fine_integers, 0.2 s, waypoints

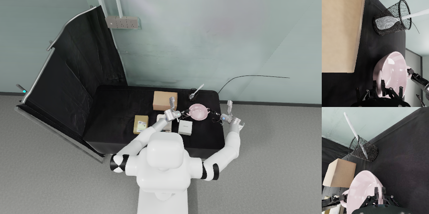R 583 -375 72, 63 63 -45, 13 -66 -74, 9. L 543 -173 74, 51 -60 -62, 13 -66 74, 11. Camera -150 8 1377, 49 3 -87, 9 -100 1
58319,-37521,7178,-21415,2023,-8433,856,54304,-17274,7357,22613,4227,5506,1081

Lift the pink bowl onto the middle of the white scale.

58318,-37500,7842,-21415,2023,-8433,0,54317,-17313,7960,22633,4179,5556,0
